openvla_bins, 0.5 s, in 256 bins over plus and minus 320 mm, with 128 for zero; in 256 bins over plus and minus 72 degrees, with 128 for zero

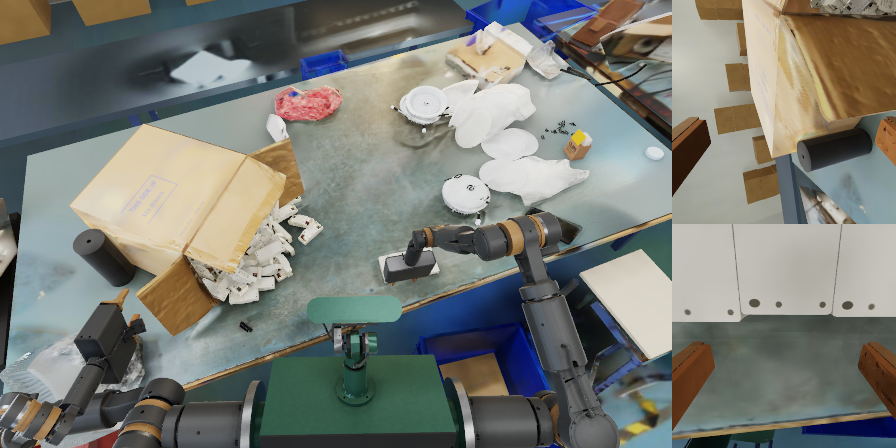R 216 181 1300, 0 51 86, 98 -16 9, 64. L -464 185 914, 0 -58 82, 1 82 58, 72. Camera 1216, -2 -57 -82

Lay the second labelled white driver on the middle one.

128 129 133 128 128 128 223 128 128 128 128 128 128 255
